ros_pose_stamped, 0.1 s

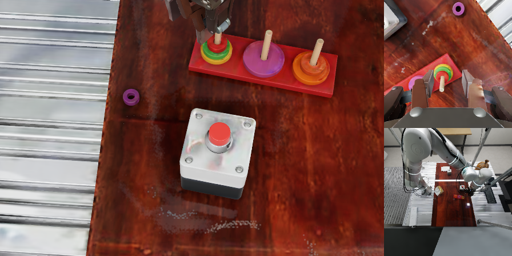R 622 -97 95, -7 -7 -100, 74 -67 0, 39. Camera 597 267 552, 3 -45 -89, -100 -7 0
pose: {position: {x: 0.6223, y: -0.0973, z: 0.0948}, orientation: {x: 0.913, y: 0.405, z: -0.046, w: 0.018}}
gripper: {position: 0.0393}

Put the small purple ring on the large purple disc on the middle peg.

pose: {position: {x: 0.6633, y: -0.0669, z: 0.0905}, orientation: {x: 0.910, y: 0.412, z: -0.048, w: 0.021}}
gripper: {position: 0.0389}
